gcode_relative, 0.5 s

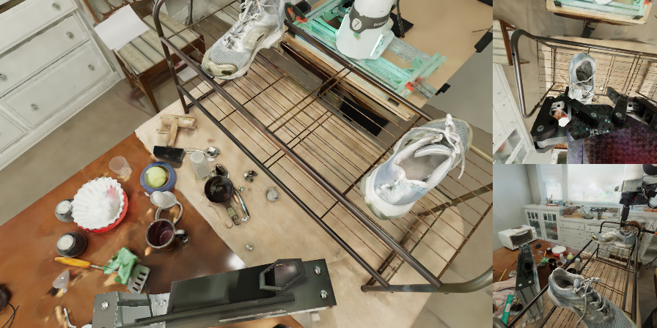R 425 -63 454, -3 1 -100, -12 99 1, 89. Camera 833 361 790, -30 -35 -89, -75 66 -1

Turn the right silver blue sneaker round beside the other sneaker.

G91 G1 X-0.1 Y0.2 Z0.8 A0.2 B0.0 C0.1 S89.0
